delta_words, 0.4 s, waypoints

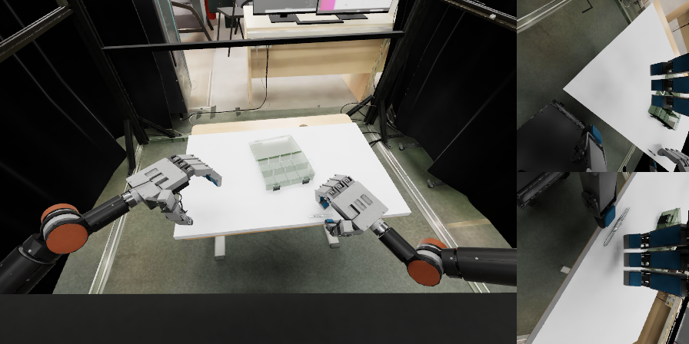R 225 667 374, -3 96 27, 5 27 -96, 30, tips -100 -66 136, -96 -107 133, -71 -124 130, -45 -139 126. L -199 571 347, 7 100 -4, 19 3 98, 120, tips -103 42 146, -143 184 138, -113 200 137, -83 213 136. Base. Head 0 50. Camera 686, -1 77 64, 100 1 0

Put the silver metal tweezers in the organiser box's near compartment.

R right 5 down 10 near 2 tipaway 2 ccw 3 open 3t500500500i500500500m500500500r500500500 L right 0 tipaway 0 open 1t500500500i500500500m500499500r500499500 B500500500 E500500
